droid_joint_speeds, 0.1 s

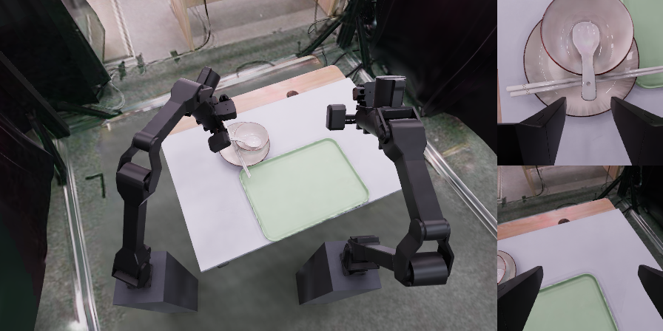R joints 0 70 74 -45 -1 0, 351 -305 296, 76 2 -65, 1 -100 -1, 86. L joints -26 125 116 -67 19 49, 405 53 135, 5 -38 -92, -98 -22 3, 41. Camera -145 6 939, 47 -3 -88, -6 -100 0

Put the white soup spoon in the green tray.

[0.00, 0.00, 0.00, 0.00, 0.00, 0.00, 0.00, -0.03, 0.07, -0.18, 0.26, 0.02, 0.01, 0.53]
